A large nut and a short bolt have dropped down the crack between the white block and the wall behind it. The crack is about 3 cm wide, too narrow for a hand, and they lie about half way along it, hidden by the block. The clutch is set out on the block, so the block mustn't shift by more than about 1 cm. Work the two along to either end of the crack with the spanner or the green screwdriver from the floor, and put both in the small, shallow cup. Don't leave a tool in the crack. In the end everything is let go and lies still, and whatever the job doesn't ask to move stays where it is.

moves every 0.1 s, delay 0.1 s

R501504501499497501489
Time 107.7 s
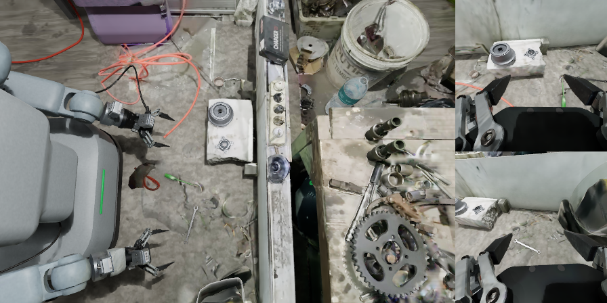C576 R456742227580558516518501402102e314663190 L454738326579560488486499401101e307664346

R501508502498495502489
R503517504496489503481
R504524507495485505487
R506532507494481506482
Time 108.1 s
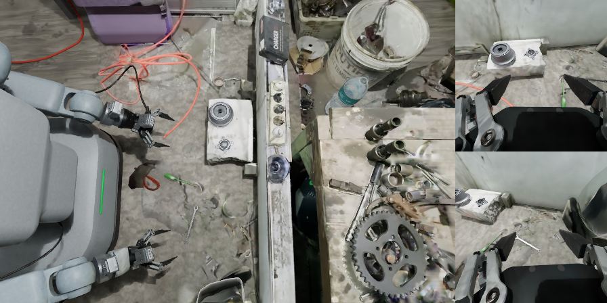C576 R456747229575562523530499405085e319665184 L454738326579560488486499401101e307664346

R507536509493478507488
R507539506492477507482
R508537508492477507487
R507538507492477507481
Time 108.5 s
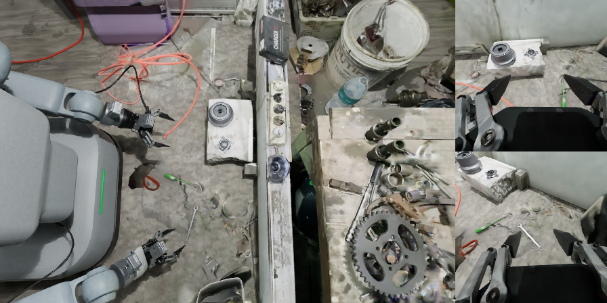C576 R458761233559572538559495419065e337671171 L454738326579560488486499401101e307664346

R508538508492477507487
R507539506492477508483
R507538507492478508489
R507536505493480506493
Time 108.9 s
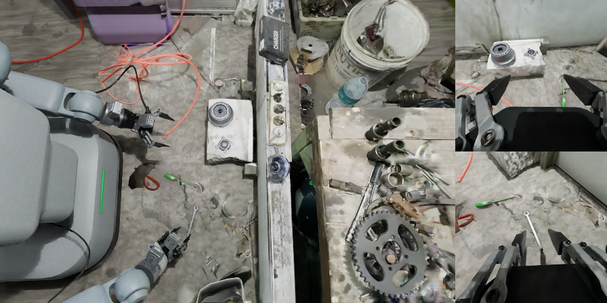C576 R459776237535581546583495444044e360676163 L454738326579560488486499401101e307664346

R505535506494481506500
R503530504495486505500
R504524504496490504500
R500517502497493503500
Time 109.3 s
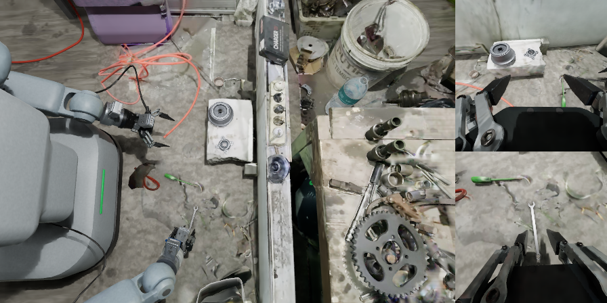C576 R461789239518587546594498466040e377681165 L454738326579560488486499401101e307664346

R501510501499496501500
R500505500
R500502500
hold
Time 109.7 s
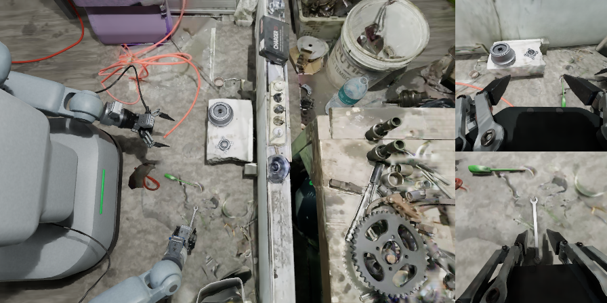C576 R461792240514588545596500471040e382682166 L454738326579560488486499401101e307664346

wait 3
R500503502
R500505504
R500504504
R501504503
